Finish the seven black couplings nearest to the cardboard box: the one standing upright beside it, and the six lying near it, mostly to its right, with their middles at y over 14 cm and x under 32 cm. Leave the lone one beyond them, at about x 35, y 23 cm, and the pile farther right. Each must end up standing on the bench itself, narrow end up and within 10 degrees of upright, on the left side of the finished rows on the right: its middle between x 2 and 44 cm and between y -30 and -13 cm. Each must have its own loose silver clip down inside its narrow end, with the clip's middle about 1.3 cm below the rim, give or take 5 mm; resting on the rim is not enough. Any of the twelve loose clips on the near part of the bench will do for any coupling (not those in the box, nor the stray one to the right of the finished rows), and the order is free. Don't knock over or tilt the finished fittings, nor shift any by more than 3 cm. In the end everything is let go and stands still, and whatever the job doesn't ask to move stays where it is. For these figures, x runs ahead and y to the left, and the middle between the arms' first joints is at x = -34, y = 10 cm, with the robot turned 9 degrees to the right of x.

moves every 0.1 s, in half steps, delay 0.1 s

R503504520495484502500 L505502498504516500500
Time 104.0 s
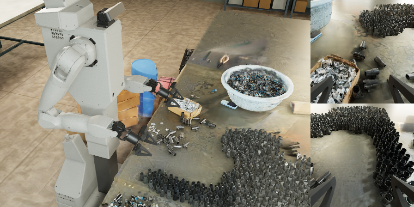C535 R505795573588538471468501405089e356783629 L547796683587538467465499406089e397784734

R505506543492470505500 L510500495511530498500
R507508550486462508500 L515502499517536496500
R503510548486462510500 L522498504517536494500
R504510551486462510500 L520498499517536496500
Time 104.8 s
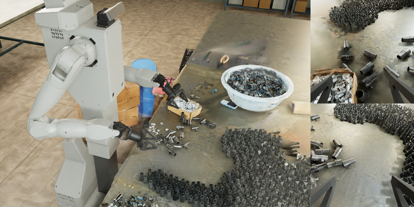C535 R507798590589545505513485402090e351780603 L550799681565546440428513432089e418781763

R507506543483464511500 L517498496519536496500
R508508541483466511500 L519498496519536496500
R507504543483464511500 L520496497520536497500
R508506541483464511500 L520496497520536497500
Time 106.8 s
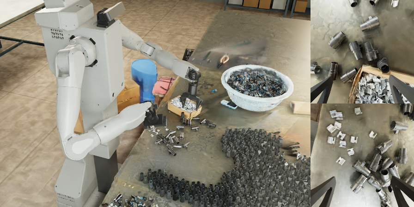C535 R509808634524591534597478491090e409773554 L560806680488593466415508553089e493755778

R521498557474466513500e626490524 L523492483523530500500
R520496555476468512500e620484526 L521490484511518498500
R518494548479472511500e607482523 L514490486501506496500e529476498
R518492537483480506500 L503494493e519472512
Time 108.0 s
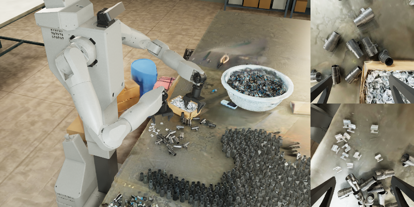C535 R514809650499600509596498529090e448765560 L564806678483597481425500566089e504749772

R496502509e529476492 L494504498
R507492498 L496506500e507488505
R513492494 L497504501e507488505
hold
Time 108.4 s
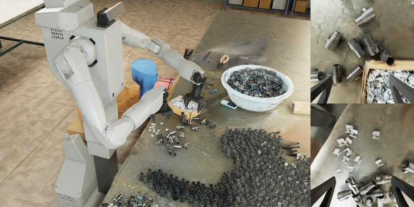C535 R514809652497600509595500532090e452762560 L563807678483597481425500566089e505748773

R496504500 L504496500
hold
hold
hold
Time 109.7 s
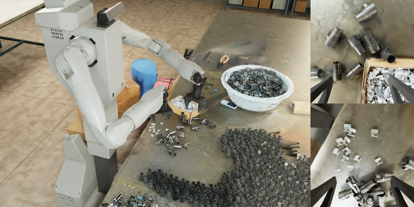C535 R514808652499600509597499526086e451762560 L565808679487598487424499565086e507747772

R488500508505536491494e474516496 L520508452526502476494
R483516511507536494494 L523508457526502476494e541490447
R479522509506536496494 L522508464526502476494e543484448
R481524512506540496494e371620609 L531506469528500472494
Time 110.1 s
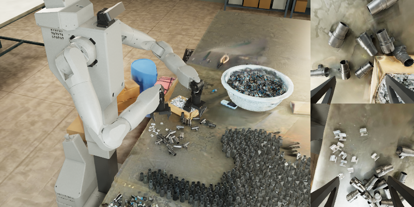C535 R514807652508599510600491502077e445766561 L568812673503600508425497566077e513748762

R476530519505546498494e353630645 L535504469528500470494
R476540519507546498494e344626663 L527510463525502473494
R475550514506548500494e342614669 L521520467525502473494e533488440
R476556508504542501494e352598660 L515526482515500484494e525486462
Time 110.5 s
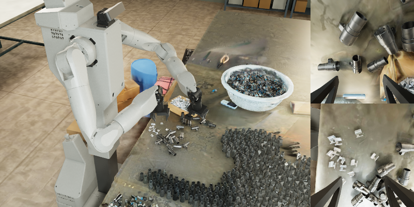C535 R514809653513599511599488489067e433778572 L574814669523593527424500565069e519746752

R474560505503534503494e366582650 L514526497506500496494
R475558503503526503494e380566636 L523510500499500497494
R475550503502518505494e399550620 L514508508501500498494
R477546504502512505494e415538605 L502504501500500500494
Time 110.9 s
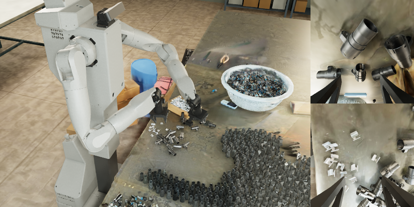C535 R514813653516598510596487477057e421787586 L576820668527591532424500565060e521745748

R480538507502506505494e434526589 L499500497500500500494e511484498
R482532513502502505494e455518568 L499500497500502500494e513480499
R491516514501500503494 L503494499501500498494
R496508509500498500494 L510490497499500497494
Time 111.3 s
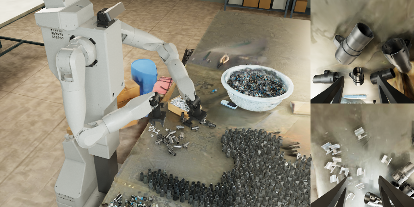C535 R510820654513599510596490472048e409792601 L576821668526591532424499565051e523744748

R504508500501498498494e480506542 L500500500500500500494
R503512499501500498494e474506552 L495506502502500501494
R495512509502500501494 L495506502502500501494e511484500
R485508522502496505494 L498502499500500500494e509486499
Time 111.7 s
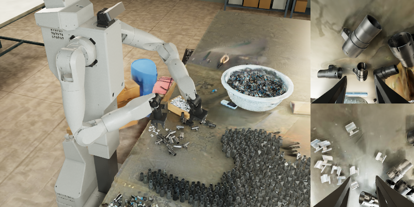C535 R512822652516598509595488472038e407793606 L576820668527591532424500565042e523743748

R498500506501498503494 L505492498498500499494
R505496498501500498494 L509492499499500497494
R504496500501500498495 L497502501502500501494
L493506502
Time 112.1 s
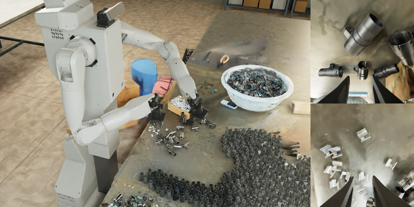C535 R510823654513599510596490473029e406793608 L577819668528591532424500565033e524742748

L496504499
hold
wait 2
R502506501 L503510503
R504514501500502500500 L508520507
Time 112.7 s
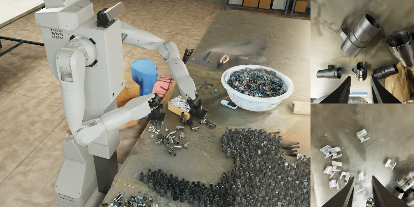C535 R510823654514599510596490473027e406793608 L577820668528591532424500565031e524742748

R504518501e485502539 L509526510
R501520503498504499500e482502549 L507528511
R496522509 L503532510
R491524514 L503532508
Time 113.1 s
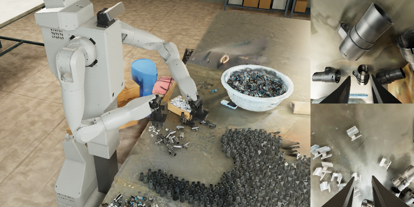C535 R512825653515598509595488471027e404793613 L579823670528590532424501564031e523743748

R497514501 L501520503e501498498
R500506496e494500515 L498508499e504494500
R499502497500500500495e494500515 L498500499500502500495
R500500500500500500495 L500500500500500500495
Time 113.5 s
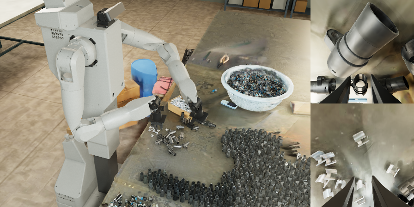C535 R512827654514598510595489471026e403793615 L580827671527590533424500564030e523743748

R500500500500500500494 L500500500500500500494
R501500496500500500494 L502500501500500500494
R501500498500500500494 L500500500500500500494
R501502498498500499494 L500500500500500500494
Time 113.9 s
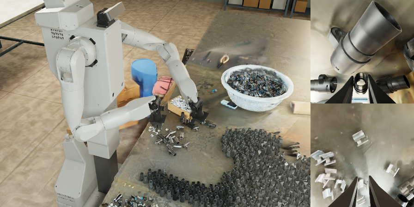C535 R512827654514598510595489471017e403793616 L580826671527591532423500564022e523743748

L500502500500502500494
L500502500500502500494
L499500502500500500495
R499500497500500500507 L500500500500500500495
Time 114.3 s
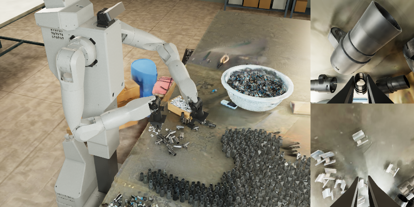C535 R512827654514598510595489471015e403793616 L580826671527591532423500564020e523743748

L498502499500500500507
hold
hold
hold
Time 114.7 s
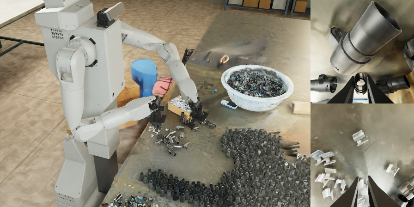C535 R512827654514598510595489471015e403793616 L580826671528590532424500564020e523743748

R500484500 L499486502
R500470500 L500470500
R502460501 L502460501
R504458500e506500519 L508454501
R505472498e503500520 L511466500
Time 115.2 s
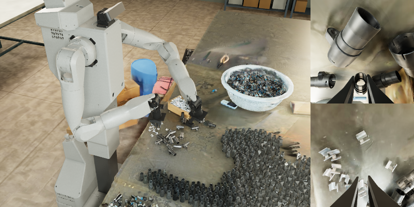C535 R511823654513599510595490472015e403793616 L578823671526591533424499565020e523742749

R505486504 L510482502
R496500509 L506494502
R497502503 L504496501
L504496501
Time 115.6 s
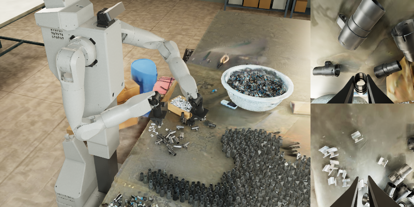C535 R512819654515598510595488471015e404793618 L579820671527591532424500565020e524741750

L504496501
L504496501
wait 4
Re504500482 Le500500500
R499476491506506496500
R502452477508510490500
R506450451513516482500
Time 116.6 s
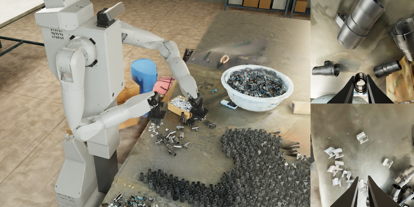C535 R511818654515598512595489470015e402793617 L579820671527591532424500565020e524740750

R499468440519518479500e437498513
R487492444515516489500e437498521
R481502454517514489500
R489492455522516483500
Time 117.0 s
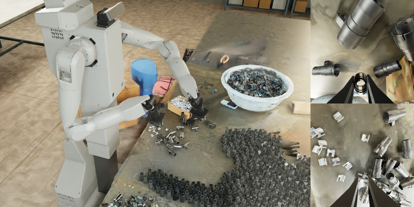C535 R512812641529594519588482457015e394793617 L579820671527591532424500565020e524740750

R497488445515516484500
R489496449513516488500
R492494452519518484500
R494496453514516486500
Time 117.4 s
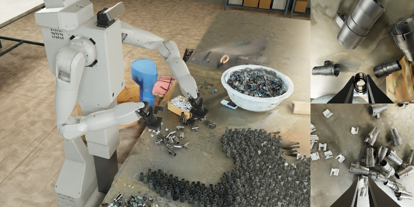C535 R512810630542587526580477445015e385792620 L579820671527591532424500565020e524740750

R490498458515516489500
R496492454520520482500
R499492451512518485500
R490498458513516488500e473492515
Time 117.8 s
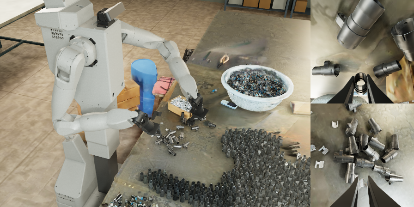C535 R511809618555579527569475432015e378790626 L579820671527591532424500565020e524740750

R497492456520520482500e475492516
R498496448511518489500
R493498457512518490500
R498490454519520484500
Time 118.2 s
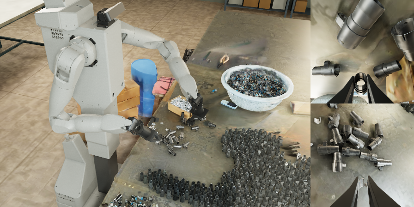C535 R510809609565570528559476423015e373789628 L579820671527591532424500565020e524740750

R500494455511520487500e485496505
R496498460512518490500e482494497
R495496451516520485500
R495496417517532483500
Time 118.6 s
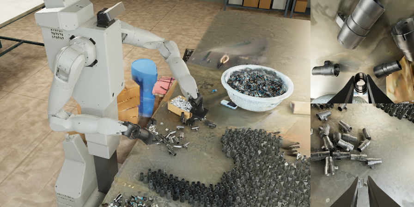C535 R510806600576560525545479413015e371788631 L579820671527591532424500565020e524740750

R495498434522532483500e494494521
R500494442522530481500e492496510
R495498434516528485500
R495502451509520493500
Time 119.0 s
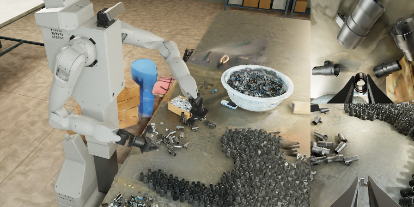C535 R509805585588546514522487403015e370787636 L579820671527591532424500565020e524740750

R502496473510516491500e491500490
R505492474512514490500e485500477
R496500460507514494500
R494502459506514496500
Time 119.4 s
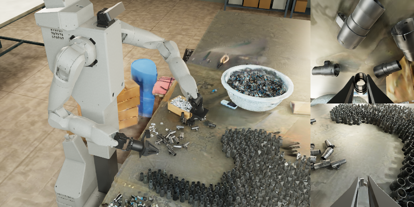C535 R509804577592540506510493401015e369787635 L579820671527591532424500565020e524740750

R502498488506506496500e486500480
R504496495504506495500e480500469
R499498485501506498500
R494502476503508499500
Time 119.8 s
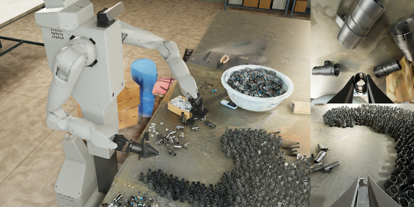C535 R509804573593536502503496400015e368787633 L579820671527591532424500565020e524740750

R501500487505506498500
R502498488505506498500e490500481
R502496484503508497500e485500473
R499498487
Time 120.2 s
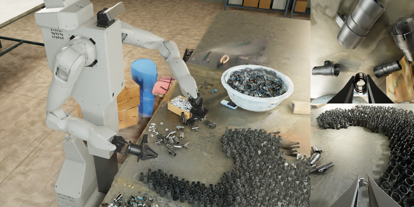C535 R509804570594534498498499400015e367787632 L579820671527591532424500565020e524740750

R498502493
hold
hold
hold
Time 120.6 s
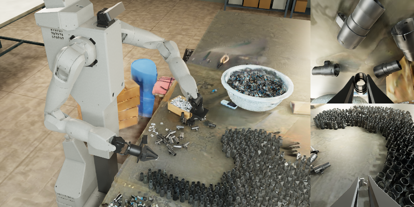C535 R508804569594535497497498400015e366787629 L579820671527591532424500565020e524741750

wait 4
L499496474490498505500
L501490447478494509500
L501490423469492510500
Re486498480 L499498418469492510500
Re484496475 L492508437478494509500
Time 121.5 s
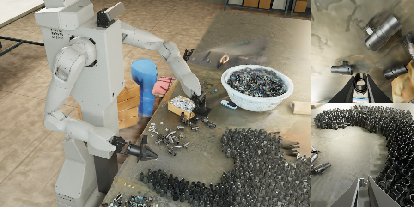C535 R509804569594534496497499400015e366786629 L582816662523596519420507560020e524742748

L489512438477494510500
R493502495 L490510430472494511500
L495504440478494509500
R500500504 L495504438478494509500
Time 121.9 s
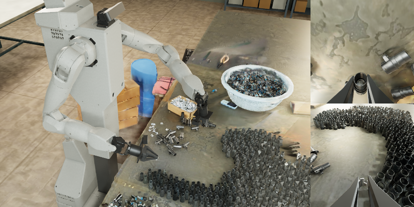C535 R508804568594535497497499400015e364786626 L581817650516599503417512554020e522747743

Re489498483 L496502426470492510500
Re490498481 L499500440476494508500
R505498498501500498500 L490508441478494509500
R510498495 L490508430472492511500
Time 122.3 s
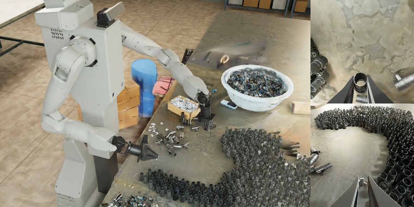C535 R509804569594535497497499400015e363786625 L582816638512598487414517547020e520751738

R513496501 L490506441478492509500
R515496499 L491504439478494509500
R518492498501502498500 L497500428470490510500
R516494497 L497502441478492509500
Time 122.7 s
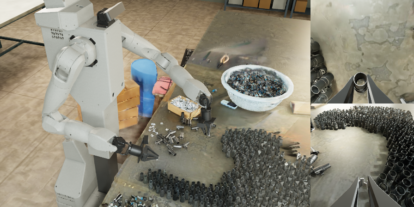C535 R510804569594534497497499400015e364786625 L582816627508595471410519539020e518756733

R517494500501502496500e505504487 L488508440478492509500
R517496500e506504485 L491504428470490510500
R513498499 L490506441478492509500
R517494494499502497500 L488508440479494509500
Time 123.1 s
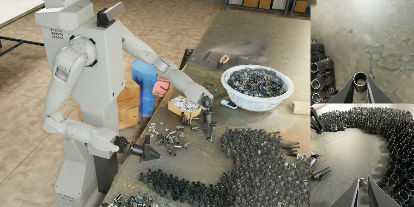C535 R512804569594534496496501400015e366787624 L583815616505589455406520529020e514761726

R523494496 L493502427470490510500
R519494496 L497500441476490508500
R522494498499502497500 L486504441477492510500
R527496497501504498500 L490504430472490511500
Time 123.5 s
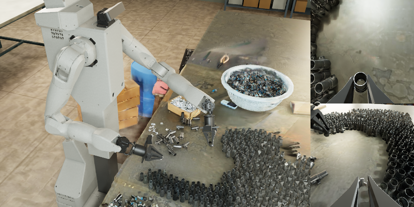C535 R515803568594532495495500400015e368788623 L583815605504581442404519520020e511765719

R524498498 L495502445478490509500
R524494498501502498500e514506486 L489502438478490509500
R526496495499504497500e515506484 L492496426470488510500
R520498497 L494500442478490509500
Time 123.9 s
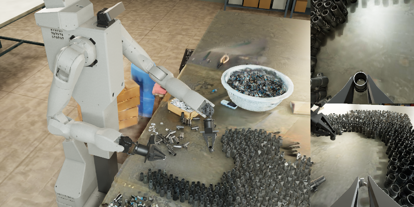C535 R519803568595532493493500400015e372789623 L583815594505570429402517510020e507768712

R523494496 L485504439479492511500
R527496497501502496500 L493500429472486511500
R523496496 L497500445479488509500
R525496497 L485504437479490509500
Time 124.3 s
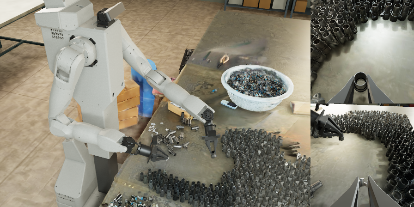C535 R523803567595531492492500400015e375790622 L584815584508558419401511498020e502770703

R530496499501504498500 L492500426472488511500
R526496499 L498502444478488509500
R528492500e516504485 L487508444481492510500
R529496496499504497500e518504481 L492510441478488509500
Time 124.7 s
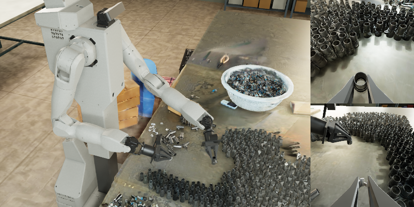C535 R527802567595530490490501401015e379791622 L584815573511546412401505490020e498771693

R533498491 L498524459485490507500
R535494492499504497500 L489528472494498504500
R538492495501504498500 L495516490
R539494498501504498500 L502502494
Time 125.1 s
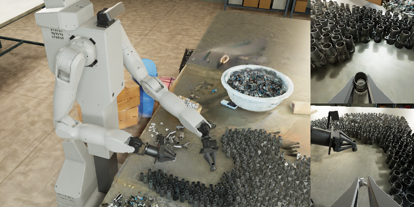C535 R532803565595530488487501401015e383792620 L582820567514539409401500485020e496770686

R537494497501504498500 L503496497500500500514
R536494494500506500500 L501496496500500500512
R536496494e528504483 L501496498500500500508
R537494497499504497500e527504478 L499496497
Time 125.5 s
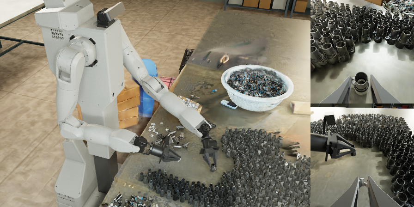C535 R539802565594530485484501401015e389793620 L583820567514539409401500485030e496770686

R536494496499504497500 L497480518504504495500
R534496489 L492464538511510489500
R534494494500504500500 L491466563516518480500e519514591
R536494496500506500500 L493484581523520474500e526508600
